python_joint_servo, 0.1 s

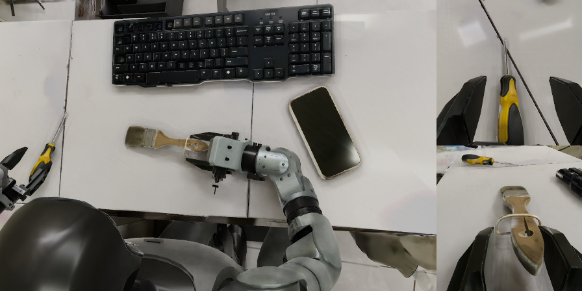R joints -22 -13 32 37 10 -34 53, 189 43 29, 13 98 -15, 99 -14 -5, 37. L joints 29 68 -3 31 -64 -34 -51, 154 358 58, 76 -35 -55, -43 -90 -2, 56. Camera 146 -200 848, 6 23 -97, 5 -97 -23
right.servo_j([-0.390, -0.225, 0.564, 0.641, 0.183, -0.596, 0.933])
right.gripper.move(0.037)
left.servo_j([0.503, 1.182, -0.044, 0.535, -1.110, -0.589, -0.891])
left.gripper.move(0.056)

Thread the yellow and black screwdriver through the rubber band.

right.gripper.move(0.033)
left.servo_j([0.497, 1.164, -0.049, 0.566, -1.119, -0.582, -0.908])
left.gripper.move(0.057)
